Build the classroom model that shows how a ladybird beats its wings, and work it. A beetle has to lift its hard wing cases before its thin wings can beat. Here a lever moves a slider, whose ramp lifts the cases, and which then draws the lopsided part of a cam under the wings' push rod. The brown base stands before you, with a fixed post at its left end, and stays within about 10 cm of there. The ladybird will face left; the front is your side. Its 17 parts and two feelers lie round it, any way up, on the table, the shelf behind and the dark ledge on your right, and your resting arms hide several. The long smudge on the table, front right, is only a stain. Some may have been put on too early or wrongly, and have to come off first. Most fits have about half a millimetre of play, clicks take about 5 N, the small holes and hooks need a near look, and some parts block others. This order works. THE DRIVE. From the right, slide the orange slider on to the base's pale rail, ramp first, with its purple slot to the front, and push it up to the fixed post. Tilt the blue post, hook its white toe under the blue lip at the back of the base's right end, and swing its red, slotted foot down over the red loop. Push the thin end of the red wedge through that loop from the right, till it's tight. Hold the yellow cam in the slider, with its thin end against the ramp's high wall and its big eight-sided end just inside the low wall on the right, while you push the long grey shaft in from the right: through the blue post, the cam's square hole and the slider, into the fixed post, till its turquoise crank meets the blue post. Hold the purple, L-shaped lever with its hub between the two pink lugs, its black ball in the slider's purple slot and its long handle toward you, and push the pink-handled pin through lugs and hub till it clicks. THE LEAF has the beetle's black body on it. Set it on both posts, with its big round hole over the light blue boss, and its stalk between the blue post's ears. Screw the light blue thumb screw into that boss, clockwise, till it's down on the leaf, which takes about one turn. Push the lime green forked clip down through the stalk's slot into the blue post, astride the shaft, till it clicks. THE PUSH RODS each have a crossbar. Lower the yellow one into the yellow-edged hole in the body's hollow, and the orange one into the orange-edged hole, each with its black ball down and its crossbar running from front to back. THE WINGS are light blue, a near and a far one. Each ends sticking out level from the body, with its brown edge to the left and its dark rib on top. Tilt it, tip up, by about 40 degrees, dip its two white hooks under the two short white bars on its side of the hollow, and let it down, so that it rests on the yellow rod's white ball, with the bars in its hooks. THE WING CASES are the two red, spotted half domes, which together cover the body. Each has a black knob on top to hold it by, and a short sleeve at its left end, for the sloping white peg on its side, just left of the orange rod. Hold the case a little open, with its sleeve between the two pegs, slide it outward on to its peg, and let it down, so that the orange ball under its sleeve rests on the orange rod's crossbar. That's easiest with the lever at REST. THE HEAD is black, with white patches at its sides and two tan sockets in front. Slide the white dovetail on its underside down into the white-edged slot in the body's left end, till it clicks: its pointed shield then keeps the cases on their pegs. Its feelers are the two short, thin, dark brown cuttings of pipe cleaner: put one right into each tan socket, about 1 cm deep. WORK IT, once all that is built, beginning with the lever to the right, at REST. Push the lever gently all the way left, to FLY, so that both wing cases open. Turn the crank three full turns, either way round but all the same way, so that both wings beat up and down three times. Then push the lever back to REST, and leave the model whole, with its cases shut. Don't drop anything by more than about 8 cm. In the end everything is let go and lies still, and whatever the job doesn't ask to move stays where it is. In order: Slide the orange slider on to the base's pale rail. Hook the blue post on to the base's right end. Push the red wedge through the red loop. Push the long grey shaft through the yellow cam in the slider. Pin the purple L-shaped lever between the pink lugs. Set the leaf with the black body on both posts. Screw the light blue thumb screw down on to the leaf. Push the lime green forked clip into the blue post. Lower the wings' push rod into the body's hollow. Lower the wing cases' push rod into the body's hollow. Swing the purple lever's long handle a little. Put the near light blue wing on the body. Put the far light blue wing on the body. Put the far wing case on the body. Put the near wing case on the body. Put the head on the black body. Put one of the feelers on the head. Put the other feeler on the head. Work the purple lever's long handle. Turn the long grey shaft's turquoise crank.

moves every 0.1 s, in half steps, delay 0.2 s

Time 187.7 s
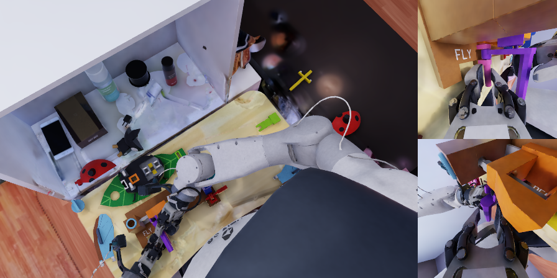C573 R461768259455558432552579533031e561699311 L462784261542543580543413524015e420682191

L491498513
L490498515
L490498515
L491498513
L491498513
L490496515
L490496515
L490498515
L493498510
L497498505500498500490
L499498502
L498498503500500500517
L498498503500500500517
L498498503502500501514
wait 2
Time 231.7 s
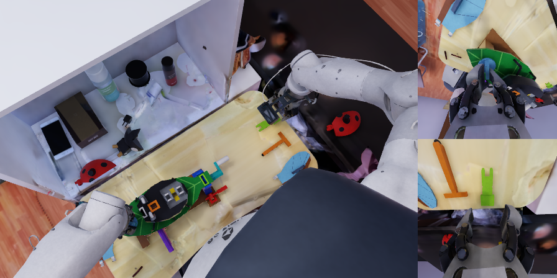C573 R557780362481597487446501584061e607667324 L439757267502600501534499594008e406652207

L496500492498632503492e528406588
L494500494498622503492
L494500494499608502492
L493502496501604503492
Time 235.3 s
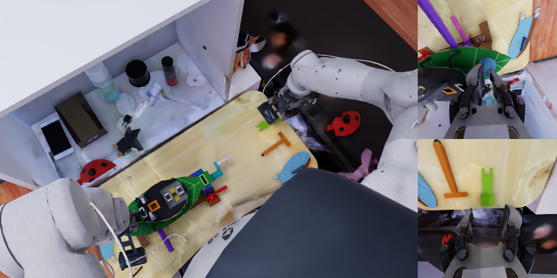C573 R557780362481597487446501584061e607667324 L439758266502600502404502473009e444616257

L498500499499500502492
hold
L498500499499498502516
L498500499500498500516
L498500499500500500513
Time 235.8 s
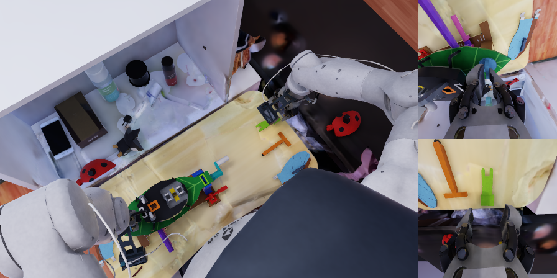C573 R557780362481597487446501584061e607667324 L439758266502600502404502472010e444616256

L506500502
L506500502
L506500502
L504500501
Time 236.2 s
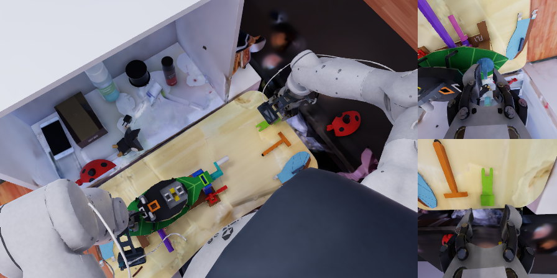C573 R557780362481597487446501584061e607667324 L438758266501600501404501472023e444616256

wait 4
L500482500
L500464500
L499450502500494500500
L499444502501488498500
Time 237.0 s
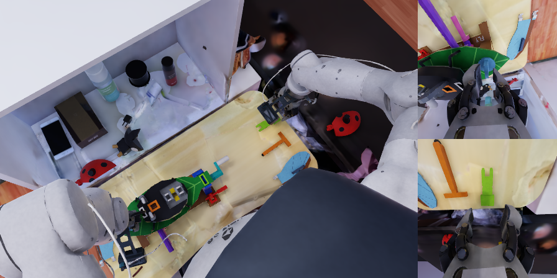C573 R557780362481597487446501584061e607667324 L439756266501600501404502472023e444614256

L499450502501478496500
L497458501500470493500
L496476502501482496500
L496490502
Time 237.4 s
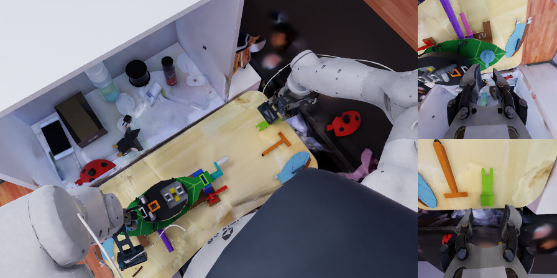C573 R557780362481597487446501584061e607667324 L439746266504600501408504460023e444605252

hold
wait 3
R498516496
R494528494
R497526493
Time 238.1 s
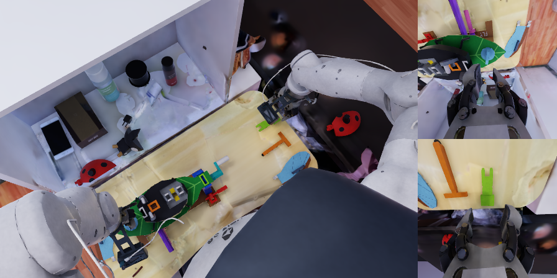C573 R557780362481597487446501584061e607667324 L439744266505600502410505456023e443603250

R499522497
R498520499
R498520496
R499518497
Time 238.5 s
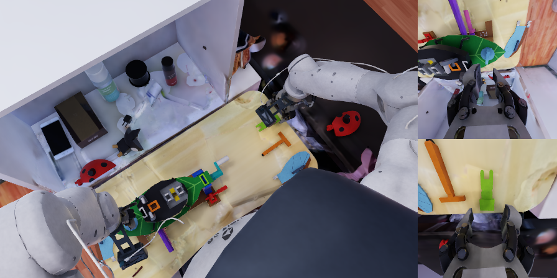C573 R556785362481597487446501584061e604669325 L439744266505600502410505456023e443603250

R499514497e488496507
R499514497e487494508
R500512500
R500512500
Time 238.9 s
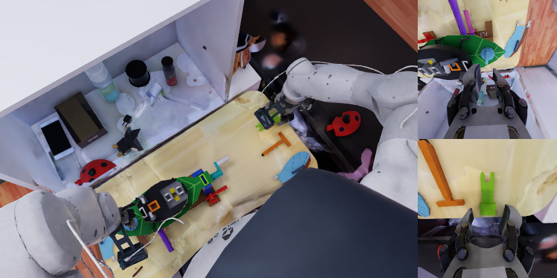C573 R555788361481597486446501584061e602671325 L439744266505600502410505456023e443603250

R497508501
R500504500
R500502500502500501460
R501502498502500501460
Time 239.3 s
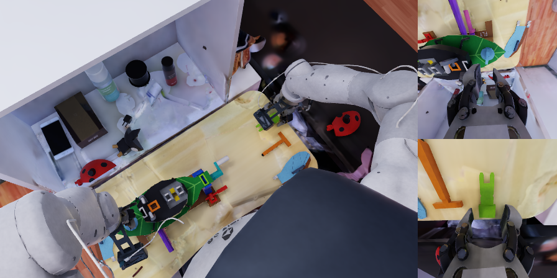C573 R555790361481597487446501584061e600671326 L439744266505600502410505456023e443603250

R504500498500500500460
R506500499501500498465
R503500499501500498465
R500500500500500500465
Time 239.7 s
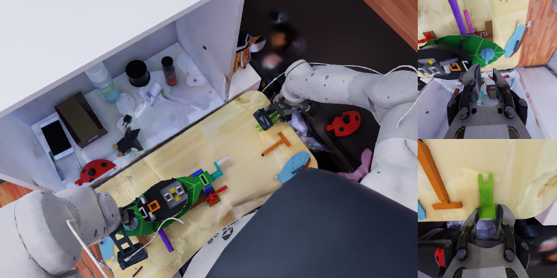C573 R555790361481597487446500584036e600671326 L439744266505600502410505456023e443603250

hold
hold
hold
hold
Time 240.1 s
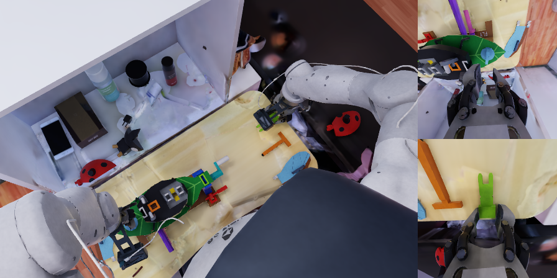C573 R555790361481597487446500584036e601671326 L439744266505600502410505456023e443603250

R500484500 L507488512498488496500
R500468500 L512478522497476493500
R483454493496508499490 L511476534497468493500
R465452481493514500490 L510480528496466492500
R453462476487522501490 L510484528497466491500
R458474477481528499490 L510484528497464491500
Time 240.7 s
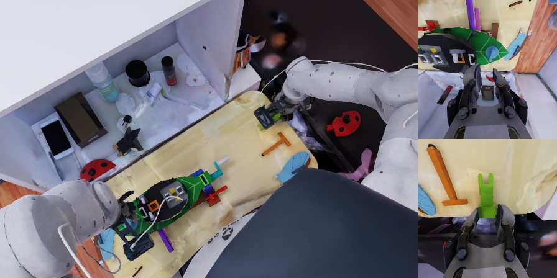C573 R554784359482597486449503586036e603668326 L441741269510600499421507439023e442601248

R457482481482530498490 L510486528497464491500
R455482482482530498490 L510488528497464491500
R455484482482530498490e475494512 L511490527497464491500
R453484481482530498490e475494512 L514490526496464492500
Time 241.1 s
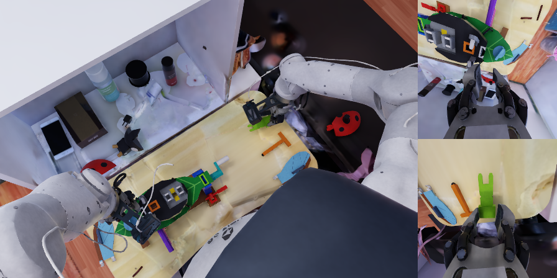C573 R546779354480595477468516594036e602668327 L444737273517599499440510420023e439601246

R456484480482528495490 L512492525494466491500
R454484479481530497490 L511492527495466489500
R451484479482530498490 L511492527497464491500
R451484479483530496490 L511494527497464491500
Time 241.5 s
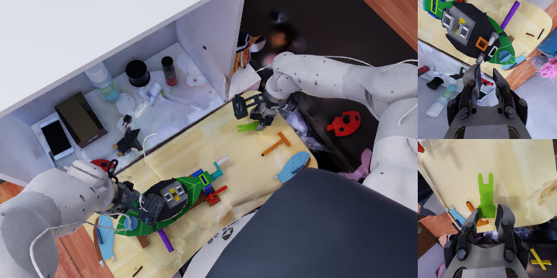C573 R537776349476592468491531595036e597668329 L447735278523597501464509407023e437602245

R447484479482530498490 L511494527495464489500
R445484478482530498490 L511494527494464491500
R450484478481530497490 L511494527496464492500
R449484476481530497490 L512496525496466492500
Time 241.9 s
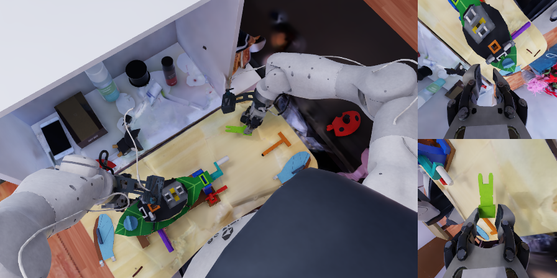C573 R527773344470587462513543589036e594668329 L449733283530595504492507401023e434603244

R448486477482532498490 L510496524495466489500
R446486473481530497490e493518496 L510496524495464489500
R447484472479528498490 L508496524496464492500
R442482471479530498490 L510496524496464492500
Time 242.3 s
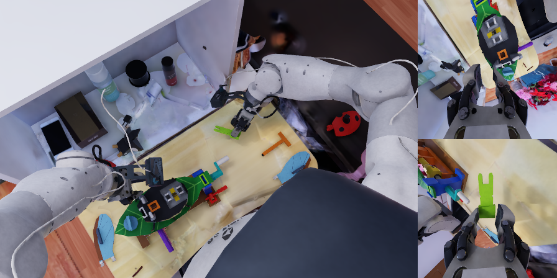C573 R517770340463583458534554577036e592670330 L452732289535593509519503402023e433604244

R447484474481532497490 L512496522494464491500
R444484472481530499490 L512496522494466491500
R447484474481530499490 L510496524494466491500
R447484474479530498490 L510498521495464489500
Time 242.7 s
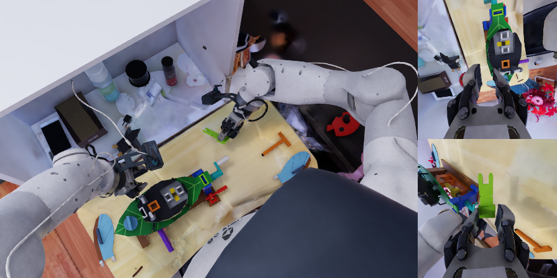C573 R507767335455578456551563558036e590673329 L455730294537592515545497411023e432605243

R447484474479530498490 L510498521495464489500
R447484474481530497490 L509500518494464491500
R451484477481530497490 L511500519496466492500
R450482478481530499490e501524488 L512500518494466491500
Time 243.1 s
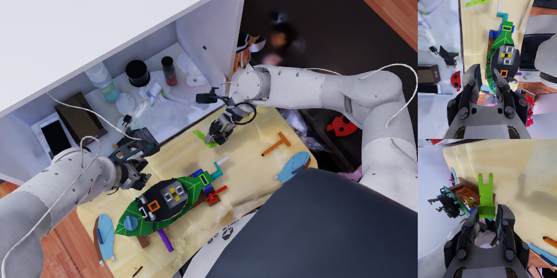C573 R497764330446572457564568535036e589675328 L457729299539589522566489426023e431605243

R452484478481530499490e502526487 L511502517494464491500
R451482477479530498490 L509502518494464491500
R454482479479530498490 L512504515494464491500
R456482480479530498490 L512504515494464491500
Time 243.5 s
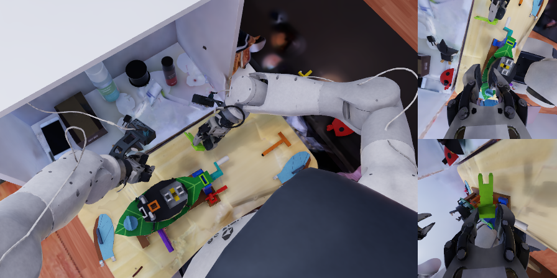C573 R487761327438568461571570510036e589679326 L459729303538588529583482447023e430606243

R460484481479530498490 L511506512494466491500
R460482481479530498490 L510508514495466489500
R463482483481530497490 L511510512495464489500
R465482484481530497490 L509512511492464490500
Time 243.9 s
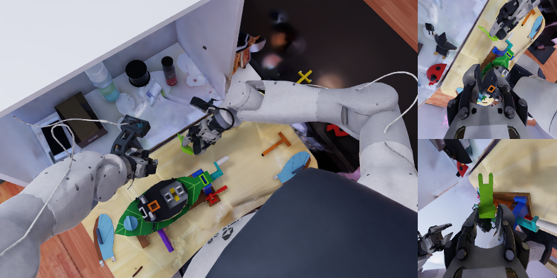C573 R479758324431564466571568483036e590682324 L460729307535587536592474471023e429607242

R467482485481528499490e504530479 L511512509492466490500
R468482486481528499490e506530477 L509514511494464491500
R472482488479532498490 L509518511495464489500
R475482491479530498490 L511520509495466489500
